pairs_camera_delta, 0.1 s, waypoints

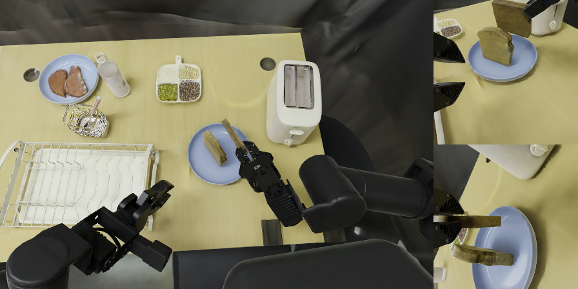R 72 13 729, -22 -45 87, -83 55 7, 11. L -132 121 687, 39 -26 88, -37 83 41, 29. Camera 844, 0 -33 -94

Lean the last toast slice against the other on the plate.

R: position x=-7 y=+16 z=+19 rotation rx=-0.8 ry=+0.5 rz=-2.3 grip=-3 | L: position x=-1 y=-1 z=+0 rotation rx=+0.1 ry=+0.0 rz=+0.1 grip=+1
